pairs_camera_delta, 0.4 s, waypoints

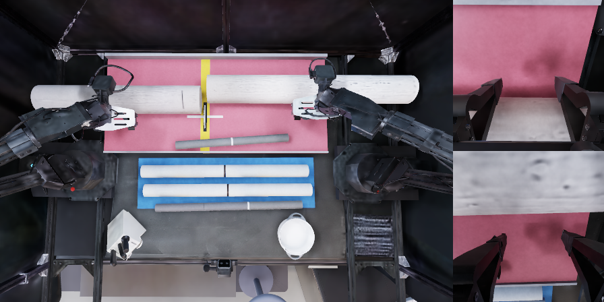R 257 -118 772, 0 -5 100, 100 0 0, 64. L -326 -86 764, 0 -6 100, -100 0 0, 64. Camera 861, 1 -8 -100

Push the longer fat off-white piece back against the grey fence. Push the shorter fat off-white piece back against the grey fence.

R: position x=+0 y=-33 z=+3 rotation rx=+0.2 ry=-0.2 rz=+0.0 | L: position x=+0 y=-37 z=+2 rotation rx=+0.0 ry=+0.2 rz=+0.4
